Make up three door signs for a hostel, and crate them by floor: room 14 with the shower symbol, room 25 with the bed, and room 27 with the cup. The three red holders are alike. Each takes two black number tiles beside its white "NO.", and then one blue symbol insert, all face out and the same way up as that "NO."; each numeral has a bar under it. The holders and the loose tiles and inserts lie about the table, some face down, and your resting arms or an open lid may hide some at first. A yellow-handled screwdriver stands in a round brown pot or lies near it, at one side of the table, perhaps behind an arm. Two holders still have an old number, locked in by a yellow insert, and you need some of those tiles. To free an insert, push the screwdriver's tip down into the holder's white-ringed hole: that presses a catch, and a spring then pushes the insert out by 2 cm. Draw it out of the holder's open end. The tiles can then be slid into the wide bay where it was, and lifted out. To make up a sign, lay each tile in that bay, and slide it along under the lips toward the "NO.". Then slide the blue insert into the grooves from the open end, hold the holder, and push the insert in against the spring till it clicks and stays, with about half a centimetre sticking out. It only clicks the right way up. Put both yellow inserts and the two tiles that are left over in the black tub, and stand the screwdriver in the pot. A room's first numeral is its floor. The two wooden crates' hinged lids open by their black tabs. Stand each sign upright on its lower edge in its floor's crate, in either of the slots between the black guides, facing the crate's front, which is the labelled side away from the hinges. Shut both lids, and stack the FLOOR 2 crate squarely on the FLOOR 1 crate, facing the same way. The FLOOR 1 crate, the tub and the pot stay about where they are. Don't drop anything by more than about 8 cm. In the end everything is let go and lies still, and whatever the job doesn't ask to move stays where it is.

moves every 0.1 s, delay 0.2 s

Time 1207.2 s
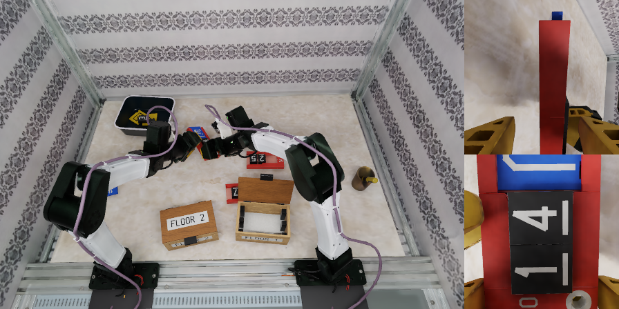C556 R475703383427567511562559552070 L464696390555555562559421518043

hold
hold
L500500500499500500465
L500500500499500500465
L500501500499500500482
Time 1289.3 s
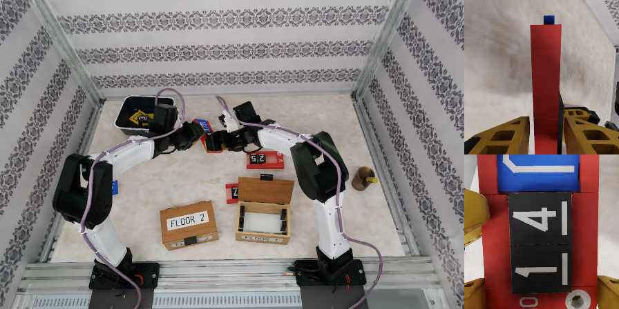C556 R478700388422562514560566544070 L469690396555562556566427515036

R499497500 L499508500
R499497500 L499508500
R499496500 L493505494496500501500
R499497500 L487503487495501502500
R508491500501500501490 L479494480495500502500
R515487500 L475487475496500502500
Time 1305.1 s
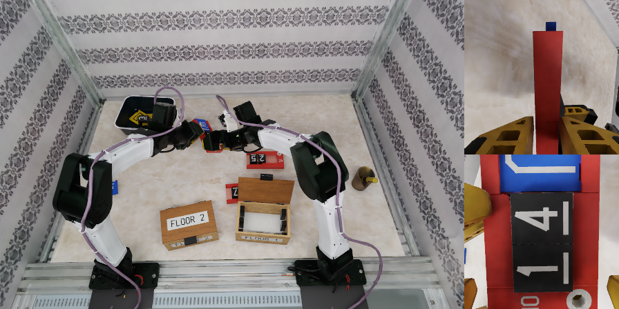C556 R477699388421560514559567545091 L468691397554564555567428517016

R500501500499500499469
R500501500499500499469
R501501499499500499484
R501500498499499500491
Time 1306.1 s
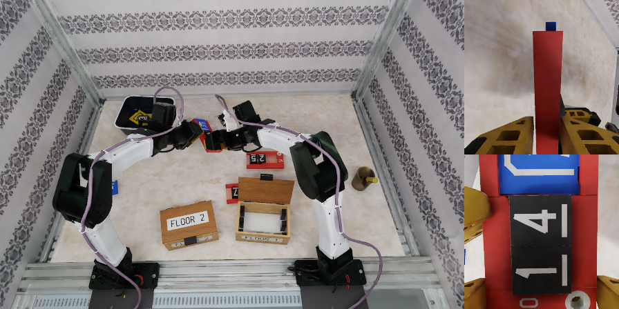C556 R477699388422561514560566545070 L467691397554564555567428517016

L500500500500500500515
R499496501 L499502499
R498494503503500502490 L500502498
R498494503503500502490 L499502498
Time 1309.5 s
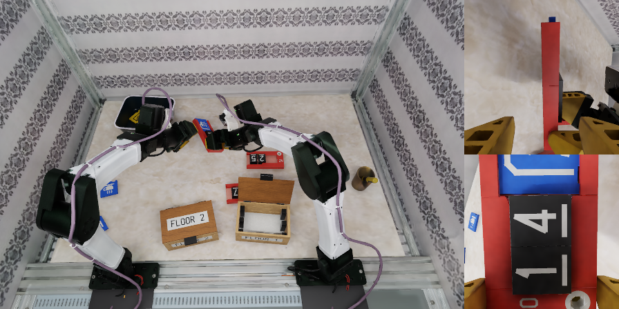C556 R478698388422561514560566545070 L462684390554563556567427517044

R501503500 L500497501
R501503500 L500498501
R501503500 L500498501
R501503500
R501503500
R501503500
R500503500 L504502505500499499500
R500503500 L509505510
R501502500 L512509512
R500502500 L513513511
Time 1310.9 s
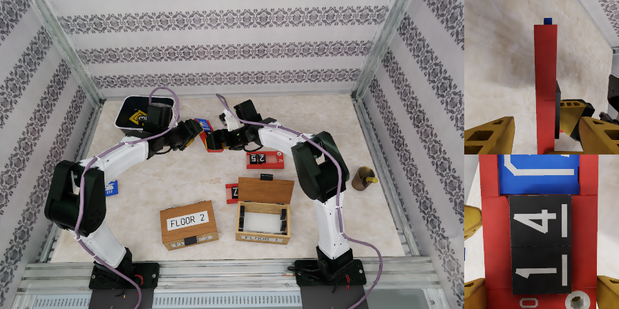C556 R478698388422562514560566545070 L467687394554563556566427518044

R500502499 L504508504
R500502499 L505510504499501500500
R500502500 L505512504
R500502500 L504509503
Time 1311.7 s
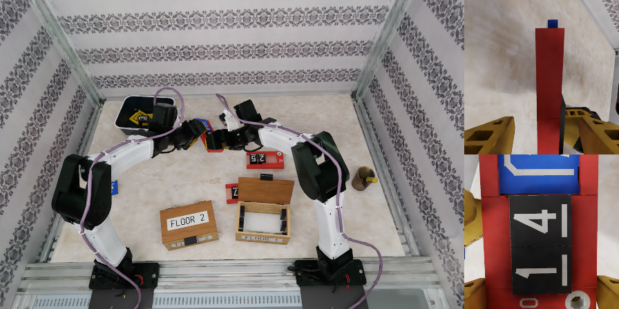C556 R478698388422562514560566545070 L468690396554563556566427518044

R500502499 L502504499
L501504499
L501503499
R500502500
hold
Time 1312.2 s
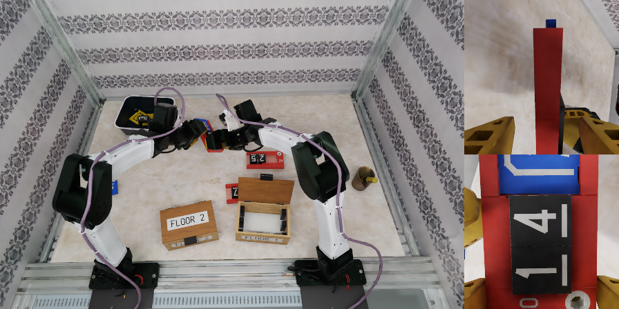C556 R478698388422562514560566545070 L469690396554563556566427518044

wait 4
L500501500499500500464
L500501500499500500464
L500500500499500500482
L499500500499500500493
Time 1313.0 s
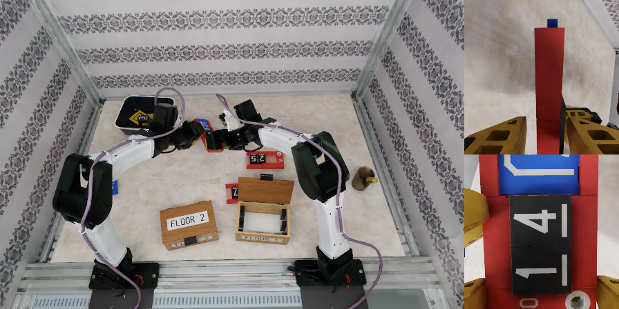C556 R478698388423562514560566545070 L469690396555563555566427518016

L499501500499500501493
L499500500499500501493
hold
hold
R500501499500500500522
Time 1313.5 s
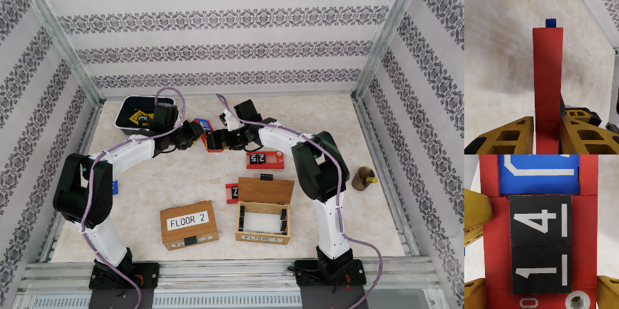C556 R479698388423562514561566544070 L469690396555563555566427518016

R500501499500500500522
R500501499500500500515
L500495502
R500502499 L501493503504500498490
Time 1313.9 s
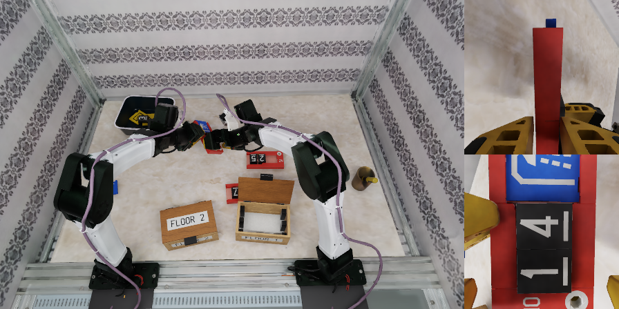C556 R478698388422561514560566545090 L468692395553566553567429521016

R500502499 L501492503504500498490
R509499495498500499500 L501493503504500498490
R518496492497499498500 L501493503504500499490
R527490489496499498500 L501494502503500499490
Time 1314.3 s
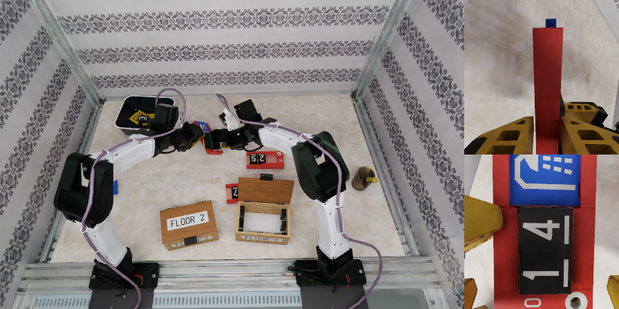C556 R478698389422561514560566545091 L468692396553566553567429520016

R533483486495499498500 L500496501
R535475486496500500500 L500497500
R528472487497499501500 L500498499
R521474489497499501500 L500499498
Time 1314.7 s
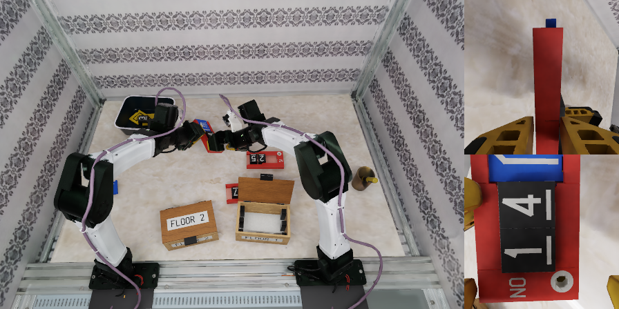C556 R485698388424564513562565544091 L469691397554564555567428519016

R517480491496499501500 L499499498
R515482493496500501500 L499499498
R510483495497500501500 L499499498
R503483495 L499500498
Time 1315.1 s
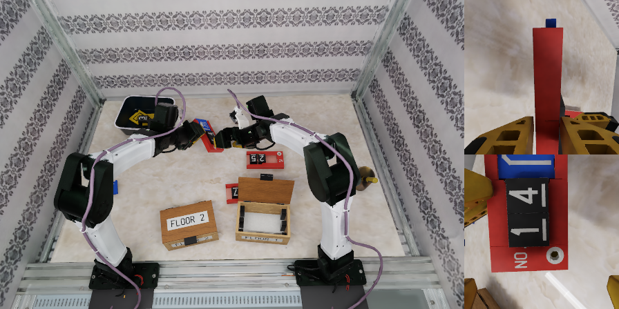C556 R488695387424564512562565544091 L469691397554564555566428518016

R498483495 L499499498
R496484497
R495485498500500503500
R494486498
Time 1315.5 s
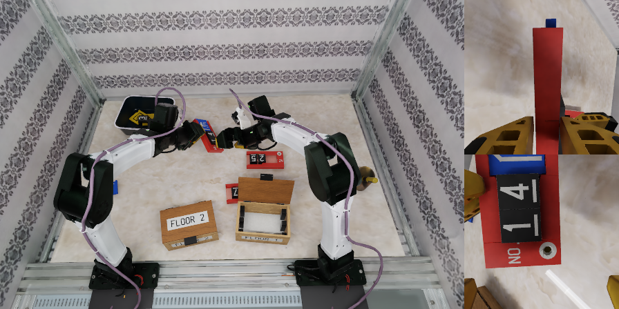C556 R490695387425565512563565542091 L469691396554564555566428518016

R495486498
R496486499 L500502499
R498486500 L500502499
R498486500
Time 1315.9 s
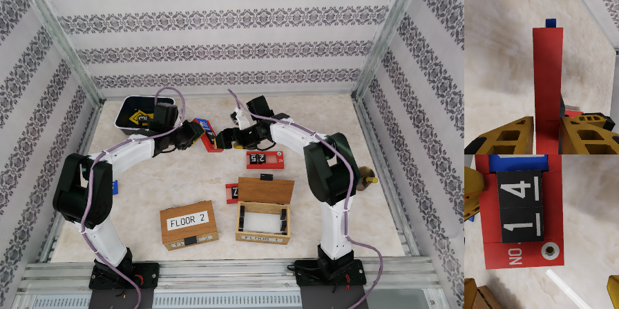C556 R489695386424565511562566543091 L469690396554563555566427518016

R498486500
R499486500
R499486500
R498487500
R499487500
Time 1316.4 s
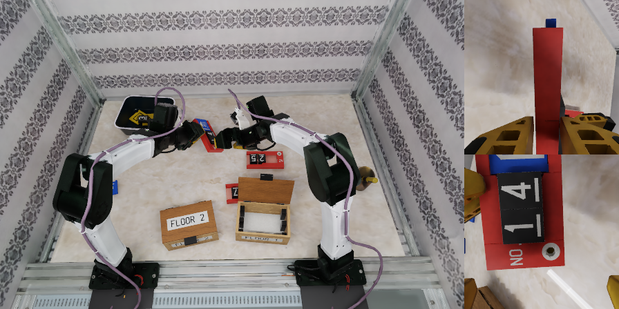C556 R488695386424564511563566541091 L469690396554563555566427518016

R499489500
R500492499
R500497499
R501501499
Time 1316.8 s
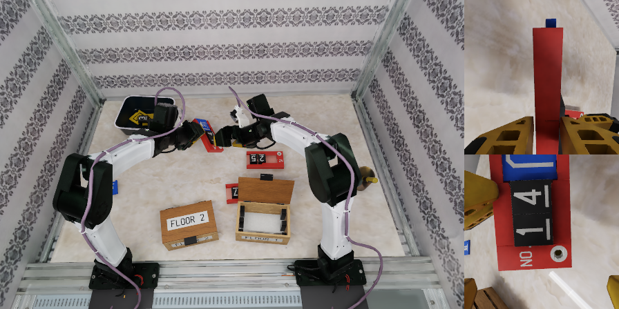C556 R488692386423563512561567542091 L469690396554563555566428518016

R501504499
R501504499
R501504499
R501504499
R501504499
R501504499
R501503499
R501503499
R494506503501500500500
R487507506502500501500
R482511506
R479514508
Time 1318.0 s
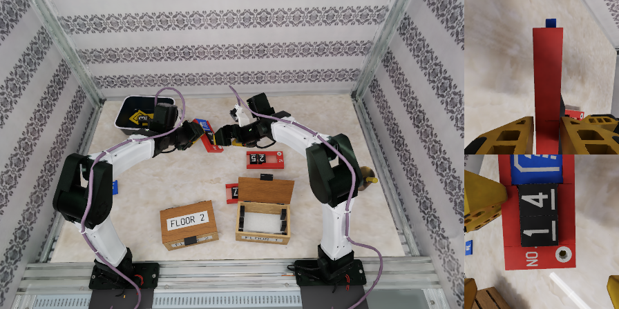C556 R488691386423562512561567543091 L469691396554564555566428518016

R481518510
R484521512
R489519512
R491518512502502499500
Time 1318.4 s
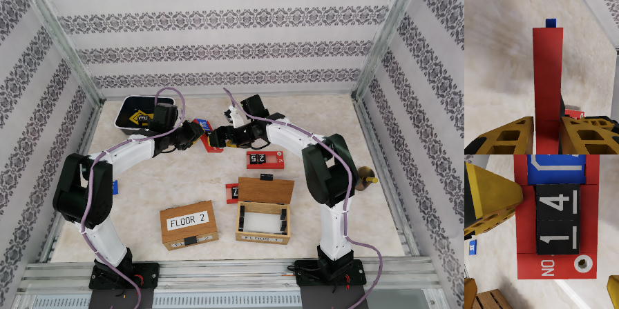C556 R482692385421561511558568544091 L469691396554564555566428518016

R491517512
R491519512502501498500
R490521511
R491520510
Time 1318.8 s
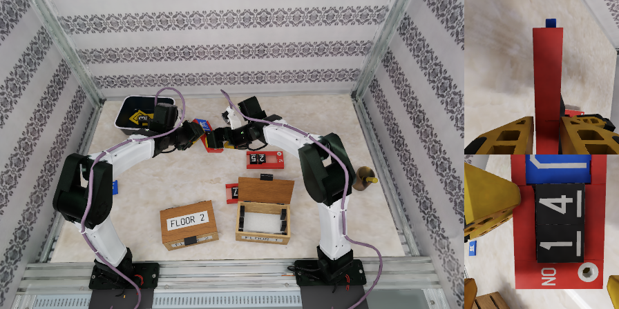C556 R480693385421560510558569544091 L469691396554564555566428518016

R494518509
R496516510502502498500
R496516510502502498500
R496516510502502498500
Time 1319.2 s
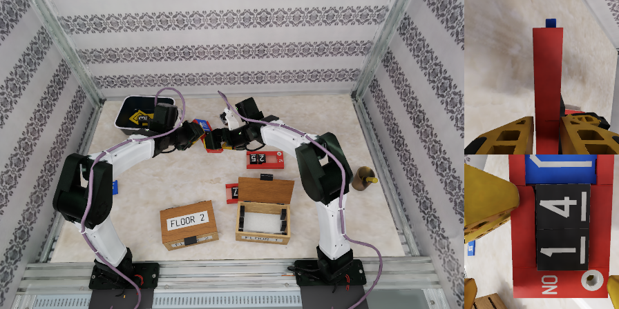C556 R479694385421560510558568544091 L468691396554564555567428519016

R497516510501502498500
R498514508
R499510505 L502498501
R499503503 L502498501
R499497503 L502498501
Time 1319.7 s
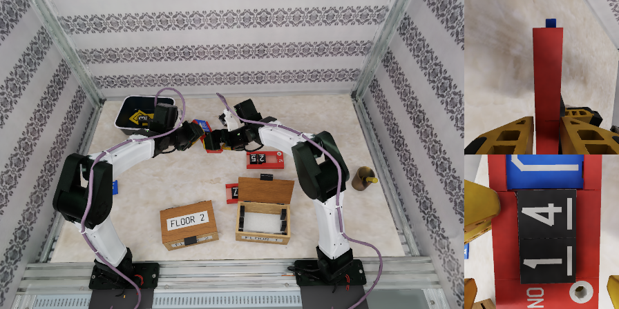C556 R478699387422562510560567544091 L468691396553564555567428519016

R499496502 L502498501
R500497500 L502498501
L502498501
L502498501
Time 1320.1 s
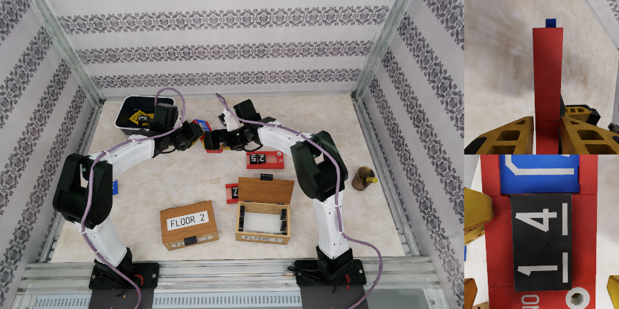C556 R478698388422562512560567544091 L468691396553564555567428519016

L502498501
R501500499500500500469 L502498501
R501500499500500500469 L501498501
R501500499500500500484 L501498501
R500499499500500500490 L501498501
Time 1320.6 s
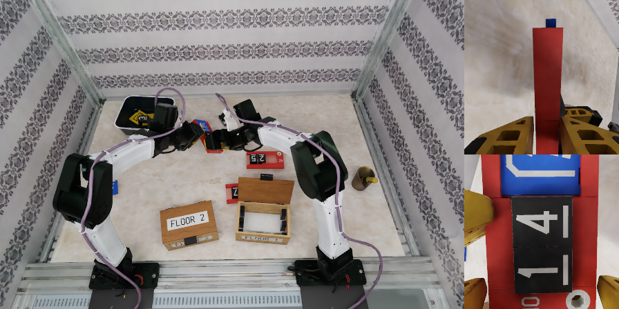C556 R478699388422562512560567544070 L468691396553564555567428519016

R500499499500500500490 L501498501
R500499499500500500490 L501498501
hold
L501499501
L501499501501500499522
L501499501501500499522
L500499501500500500517
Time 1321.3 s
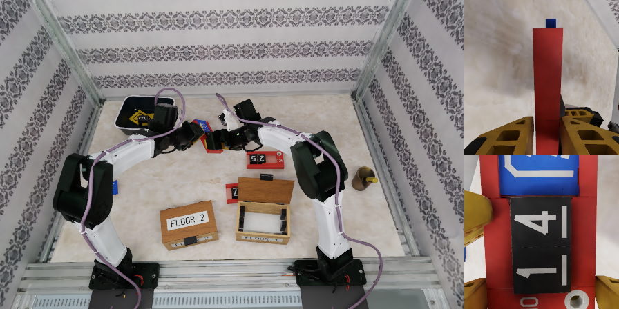C556 R478699388422562512560567544070 L468691396554564555567428519020

L497505498
L496507497497499502500
L496506497497499502500
L490504491495499503500
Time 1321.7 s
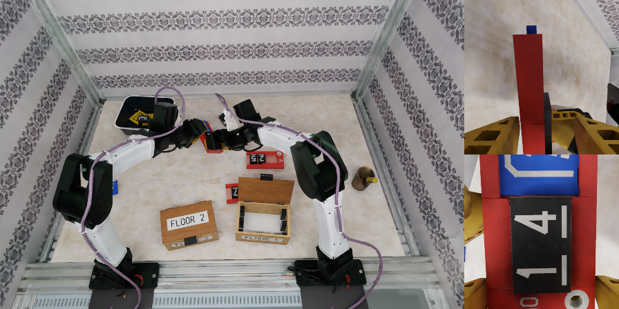C556 R478699388423562512560567544070 L469689397556561556565426516036

L484502485494499503500
R505497499 L478492480496499503500
R509495499 L477483477
R511493499 L476484477
R511491500 L479496480497501503500
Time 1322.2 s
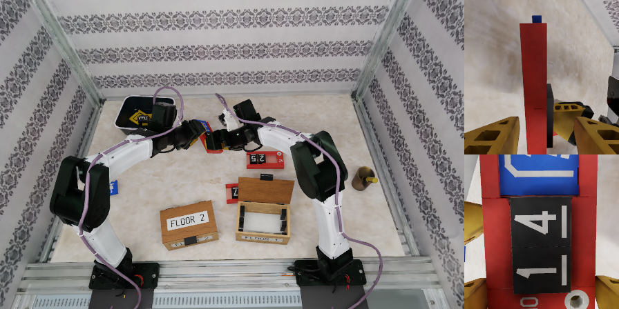C556 R478699388423563512561567543070 L467685394555562556565426517036

R507488501503500502490 L481506484498501503508
R505487503504501502490 L482511487499501504508
R503486504505501503490 L483510489500501504500
R500483506506501503490 L489508494500501503500
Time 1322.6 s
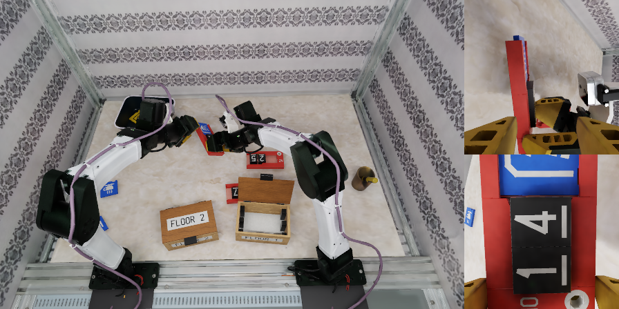C556 R479701386424564510562567542070 L464679391555560558565426516042

R498483508506501503490 L494510496
R497483509506501503490 L498514497498501502500
R497485509507501503490 L499516498498501502500
R495486509507501503490 L501518499498501502500
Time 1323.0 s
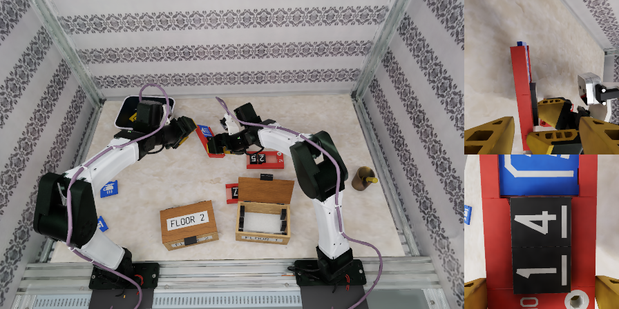C556 R480702386424565510562567541070 L462679390555560558566426515044

R495486509506501503490 L499518500498501502500
R495487508506501503490 L499518500498501502500
R496487508505501503490 L499518500498501502500
R497487508505501503490 L499518500498501502500
R497487507505501503490 L499519500498501502500
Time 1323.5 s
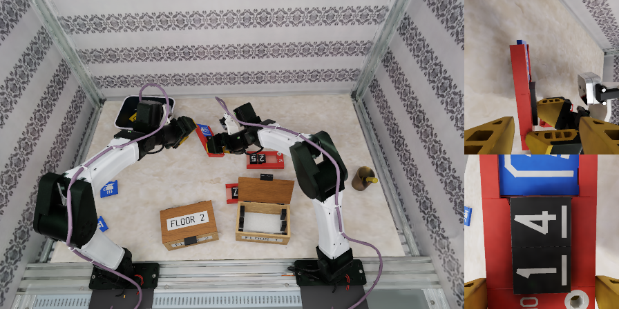C556 R479702386424564511562566542070 L462679390555560558565426515044

R498487508505501503490 L499519499497501502500
R498488507505501503490 L498518499497501502500
R499490505504500502490 L498512498
R499491503503500501490 L499504499
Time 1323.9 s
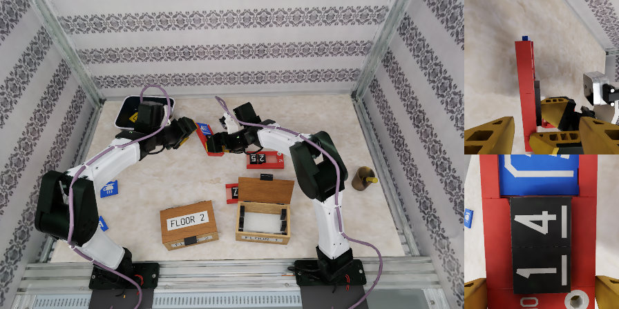C556 R478701387423563512561566543070 L462682391554562557566427516044

R500493502
R501493501
R500493501
R500494501
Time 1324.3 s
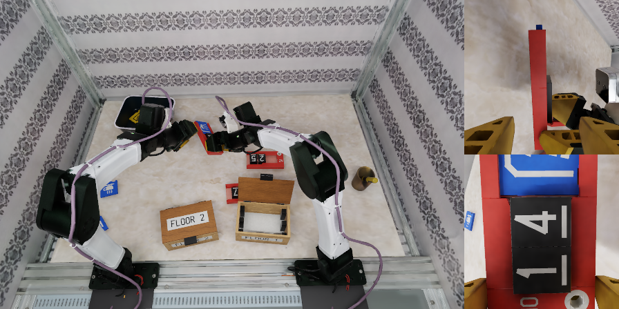C556 R478700388423562513561566544070 L462684390554562556567427516044

R500497501
hold
hold
hold
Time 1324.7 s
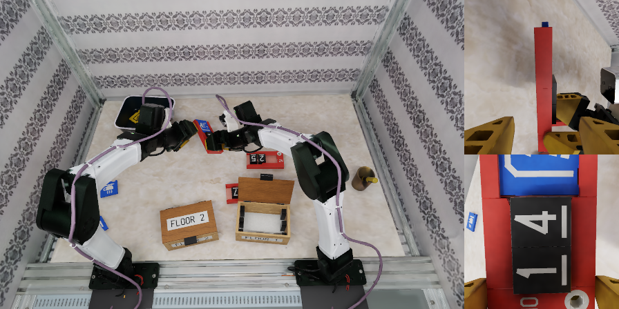C556 R478699388423562514561566544070 L462684390554562556567427516044

L504503504
L509507509500499499500
L511512512
L513513512499499499500
L513508511
L511502511500499499500
L508497511
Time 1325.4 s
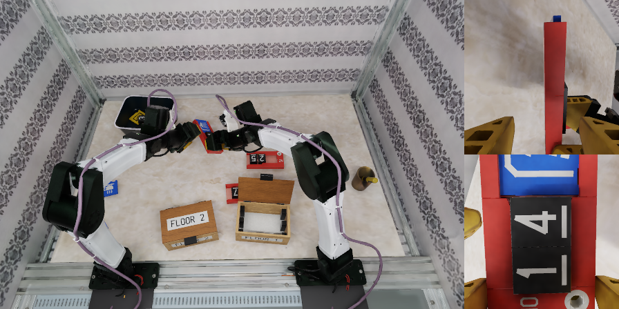C556 R478699388423562514561566545070 L465690392555564554568428516044

R501502499 L507496511
R501502499 L508495511502498498500
R501502499 L509496512501498499500
R501502499 L510497512
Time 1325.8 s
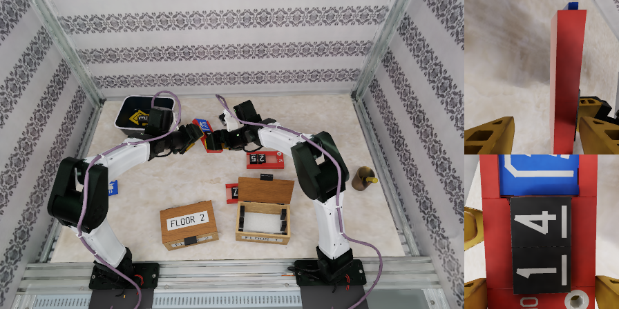C556 R478698388422562514560566545070 L466692393555565553568428517044

R501502499 L508495511
R501502499 L506494509501497499500
R501502499 L504492509502497499500
L503492509502497499500
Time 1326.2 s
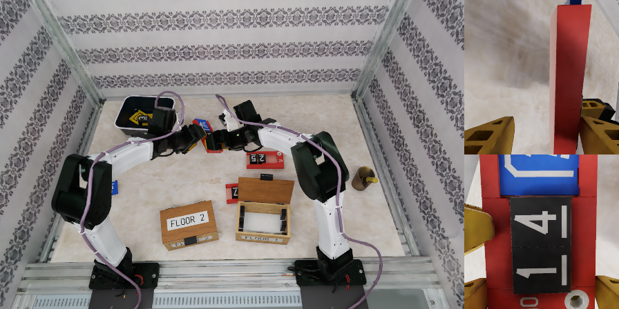C556 R478698388423562514561566545070 L468694393556565552568429517044

L503492509502497499500
L503493508501497499500
L503493507501497499500
L501495505
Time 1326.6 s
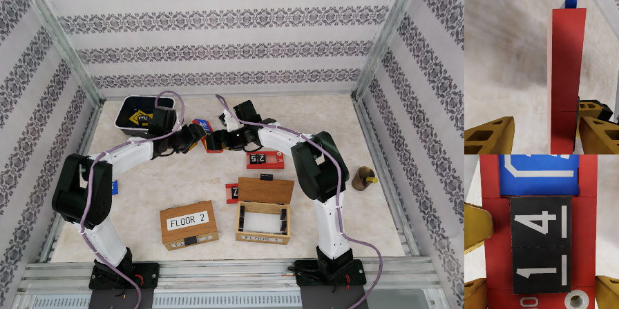C556 R478699388423562514561566545070 L468693394556564552567428517044

L499498503
L498501502
hold
hold
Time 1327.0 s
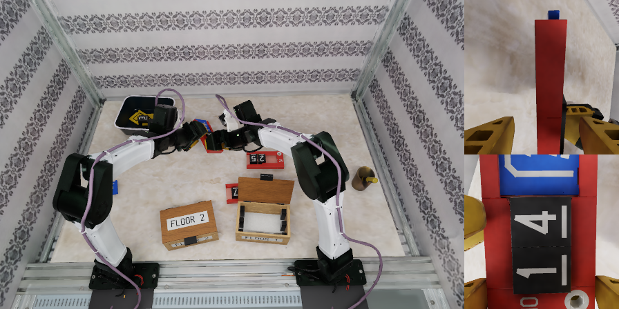C556 R478699388423562514561566545070 L469692395556563554566427517044

hold
hold
hold
L500500500500500500464
L500500500500500500464
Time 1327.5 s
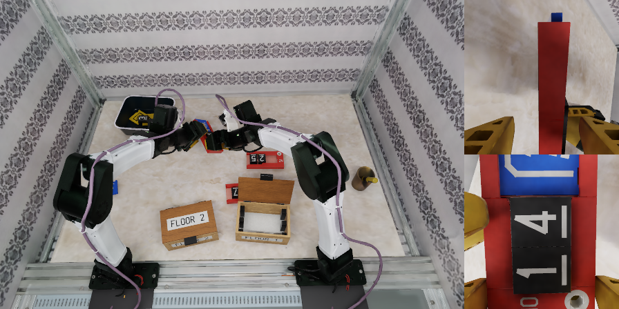C556 R478699388423562514561566545070 L469692396555563554566427518044

L500500500500500500481
L499501500500500501493
L499501500500500501493
L499501500500500501493
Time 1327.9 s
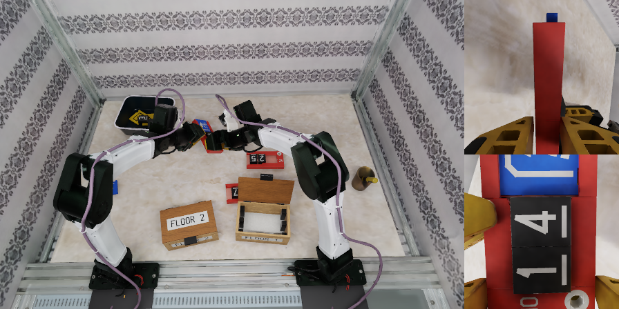C556 R478699388423562514561566545070 L469692396556563554566427517016

hold
hold
R500501500500500500522
R500501500500500500522
R500501500500500500515
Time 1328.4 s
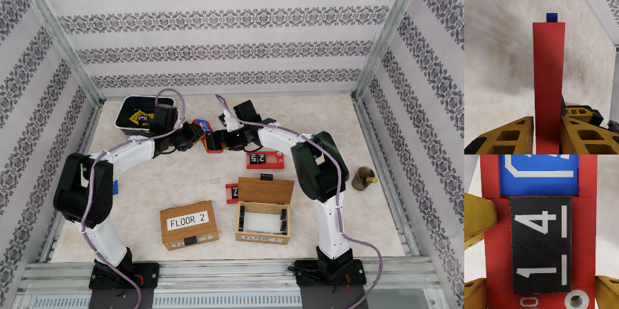C556 R478699388423562514561566545075 L469692396555563554566427518016

L501495499
L502493500
L502493500
R508498497498500500500 L502493500
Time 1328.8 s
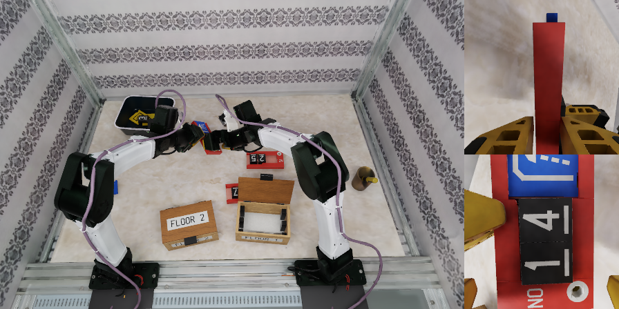C556 R478699388423562514561566545091 L468694396553565554567429520016

R516495494497499499500 L502493500
R524488491497499499500 L502493500
R529485488496499499500 L502493500
R528486486495499499500 L502493500
R521493485494498499500 L502494500
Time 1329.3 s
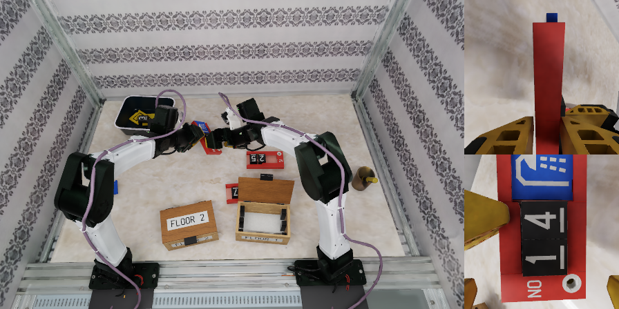C556 R482695389423561516561565546091 L468694396553565554568429519016

R516499485493499499500 L502494500
R514503486492500498500 L502494500
R511505487492500498500 L501494500
R505505489493499499500 L501495501
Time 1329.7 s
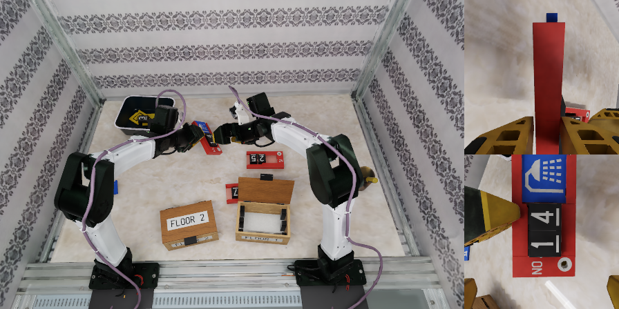C556 R488690388423561517561565546091 L468694395554565553567429519016

R501507490494499499500 L501495501
R497509490494499499500 L500495501
R495511490494498499500 L500495501
R494512491494499499500 L500497501
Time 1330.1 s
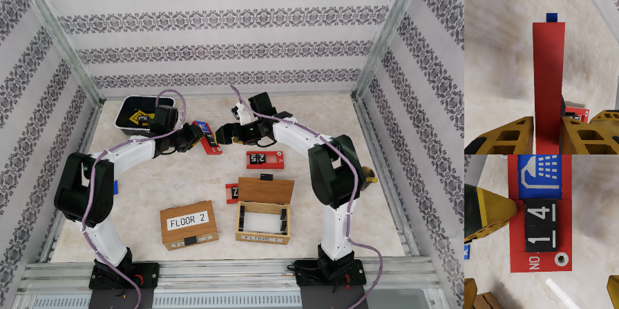C556 R489689388423561517561565545091 L468693395554565553567428519016

R494513491494499499500
R494512492494499499500
R495513492494499499500
R497512493494499499500
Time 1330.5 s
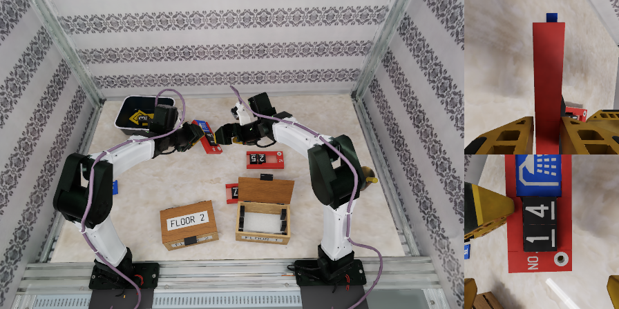C556 R488689387423561516561565545091 L468692395555564554567428518016

R497512494494500499500
R497512494494500499500
R497512494494500499500
R498512494495499499500
R499512496495499499500
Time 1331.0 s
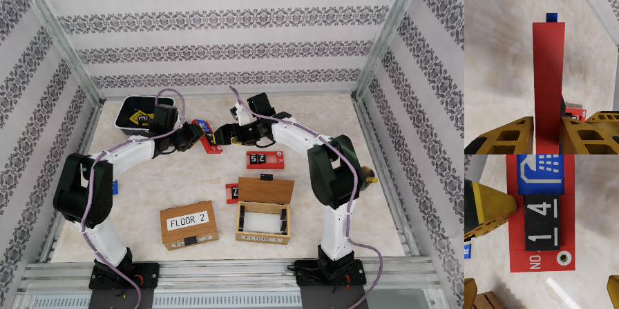C556 R488689387423561516561565545091 L469692396555564554567428518016

R500511497496500499500
R501509497496500499500
R501504498
R501501498
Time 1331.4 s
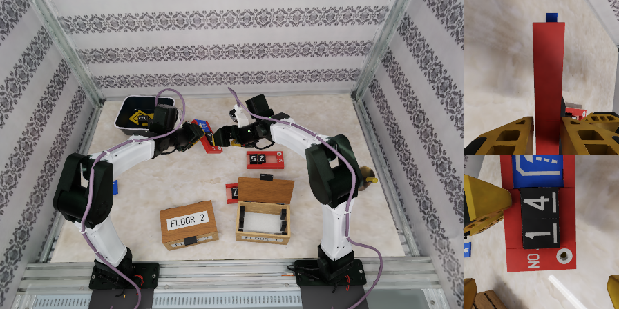C556 R487692386423562514561566543091 L469692396555564554567428518016

R500501499
hold
hold
R493503503502500502500
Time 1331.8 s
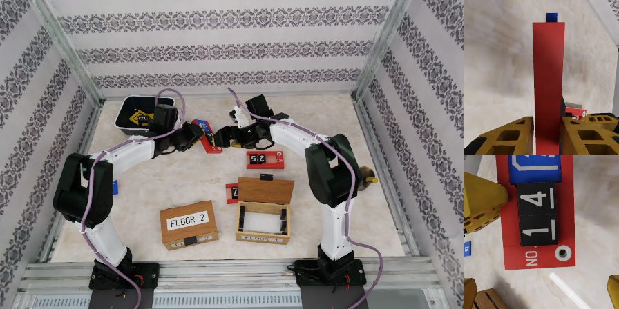C556 R487692386423563513561567542091 L469692396555564554567428518016

R486505507503499503500
R481509507504499503500
R480509507504499503500
R482504508505499503500
R486499510506500503500
R490496511506501503500
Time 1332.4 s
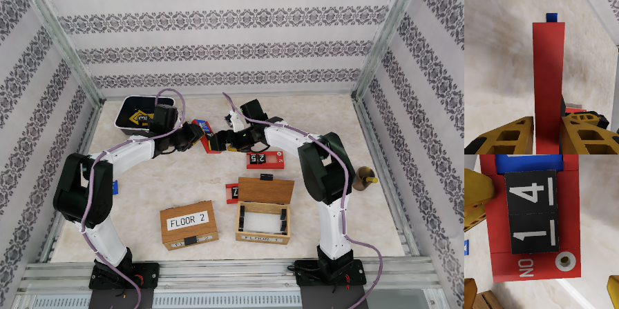C556 R483698385423563510561568541091 L469692396555564554567428518016

R490495511506501503500
R490495511506501503500
R489498510505500502500
R489499509505500501500
